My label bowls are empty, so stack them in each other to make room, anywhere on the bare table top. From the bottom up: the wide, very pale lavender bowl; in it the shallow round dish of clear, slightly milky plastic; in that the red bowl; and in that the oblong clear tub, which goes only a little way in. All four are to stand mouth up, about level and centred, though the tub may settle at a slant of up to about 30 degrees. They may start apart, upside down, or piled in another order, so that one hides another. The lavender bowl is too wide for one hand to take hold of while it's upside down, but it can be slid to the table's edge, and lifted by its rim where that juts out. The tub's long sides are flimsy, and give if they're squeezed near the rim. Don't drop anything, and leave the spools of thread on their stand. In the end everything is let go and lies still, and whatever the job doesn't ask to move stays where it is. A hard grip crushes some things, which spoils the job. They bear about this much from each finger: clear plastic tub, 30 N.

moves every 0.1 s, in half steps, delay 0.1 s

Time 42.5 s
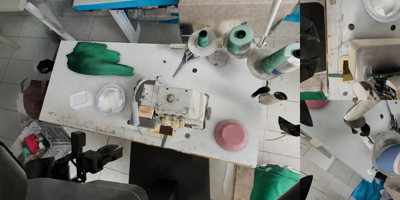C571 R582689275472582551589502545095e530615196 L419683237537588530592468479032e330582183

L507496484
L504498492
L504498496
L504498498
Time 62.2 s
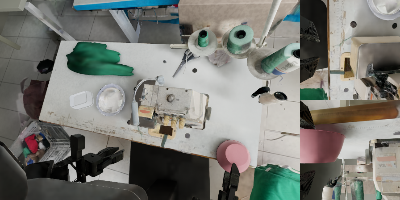C571 R534698225526518595506402517074e524602163 L420682235539587530592466479032e330580182

R506450498530500490462
R504464502532500490474
R507472520532500490463
R506476530532500492474
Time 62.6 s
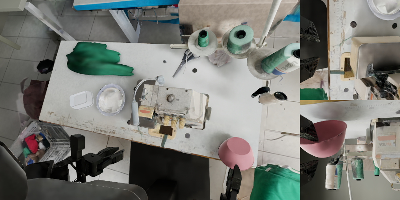C571 R533689227522495597500400495033e518605166 L420682235539587530592466479032e330580182

R523474511520512493467e410522511
R526468499514512493478e444504495
R524478493508512496488
R512492495
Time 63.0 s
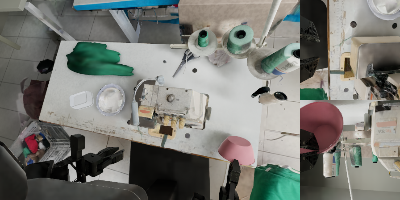C571 R535683230526484595496401485002e506609168 L420682235539587530592466479032e330580182

R504500496
R504500498e510498497
Re512496497
Re512496495
